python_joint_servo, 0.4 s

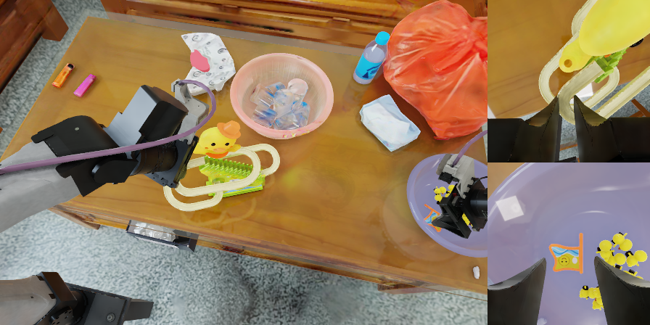R joints -28 116 84 -59 -32 -90, 354 -435 43, 23 48 -85, 88 -47 -2, 58. L joints -33 84 70 -45 -8 -12, 290 139 157, 49 -17 -86, -33 -94 -1, 17. Camera 79 -38 705, 42 9 -90, 20 -98 0
right.servo_j([-0.494, 2.028, 1.463, -1.030, -0.559, -1.578])
right.gripper.move(0.058)
left.servo_j([-0.579, 1.462, 1.213, -0.791, -0.133, -0.203])
left.gripper.move(0.017)

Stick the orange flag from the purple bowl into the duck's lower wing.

right.servo_j([-0.503, 2.028, 1.429, -0.999, -0.557, -1.582])
right.gripper.move(0.059)
left.gripper.move(0.010)
